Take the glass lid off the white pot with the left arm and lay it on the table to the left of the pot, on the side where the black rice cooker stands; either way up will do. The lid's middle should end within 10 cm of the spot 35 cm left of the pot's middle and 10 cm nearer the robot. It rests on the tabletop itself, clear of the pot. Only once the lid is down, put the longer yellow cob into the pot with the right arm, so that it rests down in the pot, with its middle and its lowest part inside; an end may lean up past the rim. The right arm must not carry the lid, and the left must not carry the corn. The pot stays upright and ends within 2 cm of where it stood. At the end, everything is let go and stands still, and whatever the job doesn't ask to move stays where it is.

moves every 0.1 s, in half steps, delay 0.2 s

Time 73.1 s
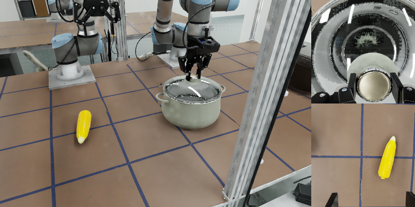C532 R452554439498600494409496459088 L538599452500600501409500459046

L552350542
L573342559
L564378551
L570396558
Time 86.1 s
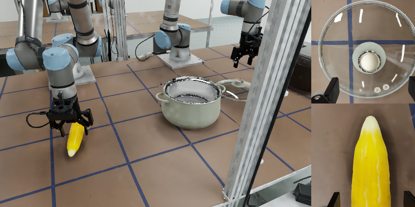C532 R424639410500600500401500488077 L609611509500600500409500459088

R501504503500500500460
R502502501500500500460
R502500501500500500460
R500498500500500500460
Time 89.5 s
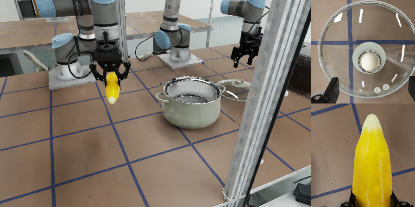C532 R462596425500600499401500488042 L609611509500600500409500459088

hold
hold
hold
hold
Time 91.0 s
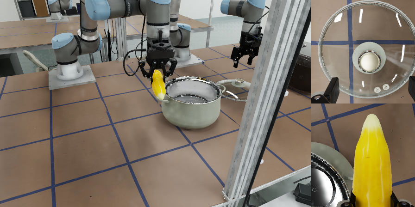C532 R509598437500600500401500488042 L609611509500600500409500459088

R670524608
R640522596
R589516563
R553510540
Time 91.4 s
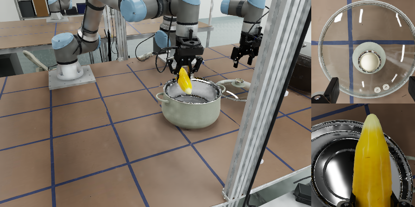C532 R530600449500600500401500488042 L609611509500600500409500459088

R528508522
R515504510
R507504505
R504504501
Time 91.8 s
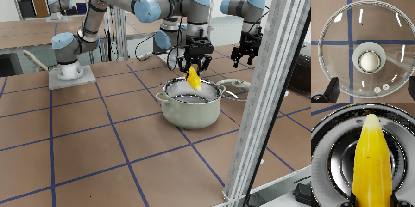C532 R538601455500600500401500488042 L609611509500600500409500459088

R502504501
hold
hold
hold
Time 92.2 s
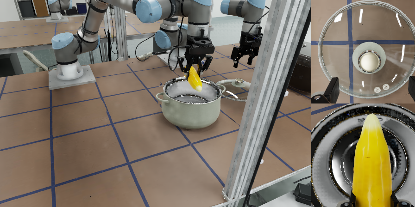C532 R538602455500600500401500488042 L609611509500600500409500459088

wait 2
R499510497
R497522497
R498534495
R496536494
R496542494
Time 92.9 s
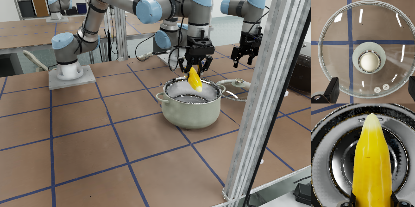C532 R539603455500600500401500488042 L609611509500600500409500459088

R497544497
R497546497
R498550499
R498550499
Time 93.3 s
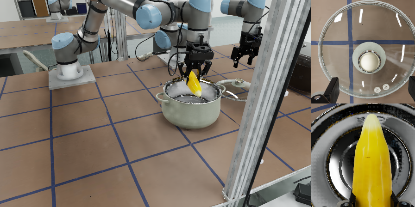C532 R538607455500600500401500488042 L609611509500600500409500459088

R498548499
R498548499
R498550499
R498550499
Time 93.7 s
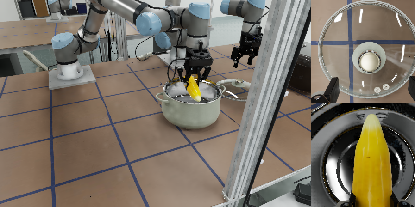C532 R538613455500600500401500488042 L609611509500600500409500459088

R498552499
R498552499
R498550499
R498548499
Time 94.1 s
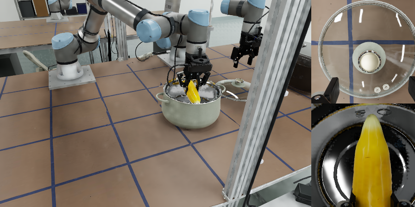C532 R538619454500600499401500488042 L609611509500600500409500459088

R498546499
R498538499
R498530499
R500522500
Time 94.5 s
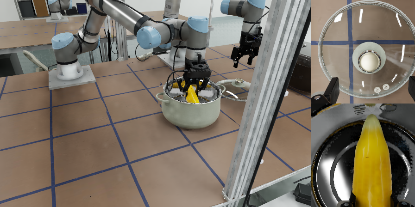C532 R538624454500600499401500488042 L609611509500600500409500459088

R500514500
R499510502502500501540
R499506502502500501540
R497500501502500501540
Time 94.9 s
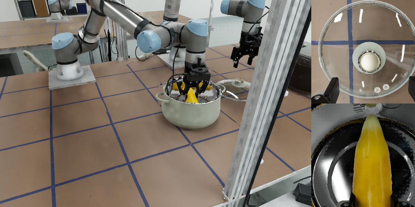C532 R538627454500600499401500488042 L609611509500600500409500459088

R498496499500500500540
R498464499500500500540
R499434497500500500530
R501398498500500500515
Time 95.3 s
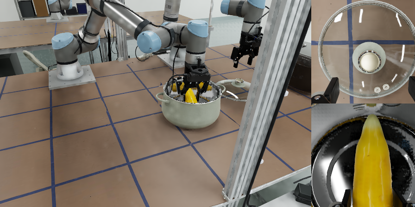C532 R538627455500600500401500488065 L609611509500600500409500459088

R501368498500500500506
R501352498498500499506
R500344500
R500360500
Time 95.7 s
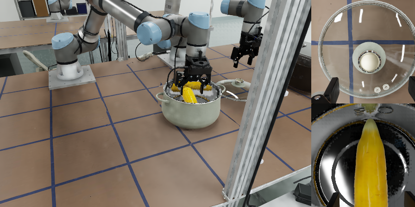C532 R538618455499600500401499488086 L609611509500600500409500459088

R500378500
R500414500
R500444500
R500466500
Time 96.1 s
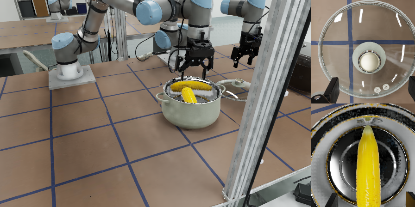C532 R538602454499600500401499488088 L609611509500600500409500459088

R499480502
R500488500
R500494500
hold
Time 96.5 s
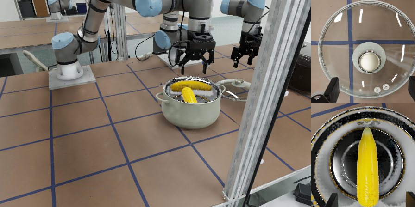C532 R538597454499600500401499488088 L609611509500600500409500459088

hold
R500506500
R500506500
R500506500
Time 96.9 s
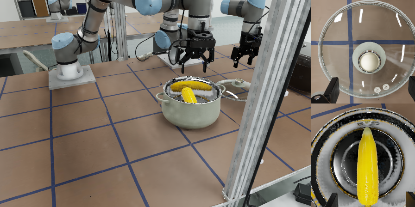C532 R538596454500600499401500488088 L609611509500600500409500459088

R499506502
R499504502
hold
hold
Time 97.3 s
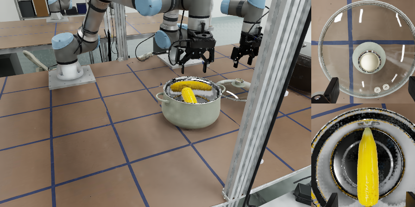C532 R538596454500600499401500488088 L609611509500600500409500459088

hold
hold
hold
hold
